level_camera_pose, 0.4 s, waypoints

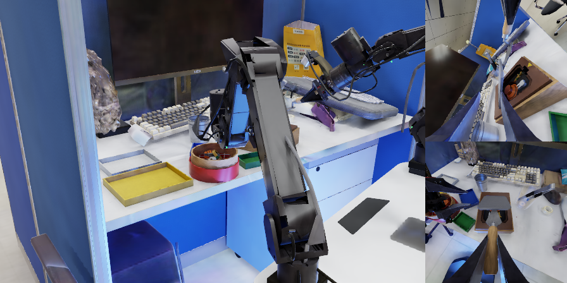R 255 290 1079, -66 62 43, 54 -1 84, 17. L 110 324 1070, 48 2 88, 46 85 -27, 36. Camera 450, 0 36 93, 100 0 0
R564572520434562543554499584017 L528581517548502588546585473036

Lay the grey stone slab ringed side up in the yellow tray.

R564572520434562543554499584000 L528585517549505587546583470036
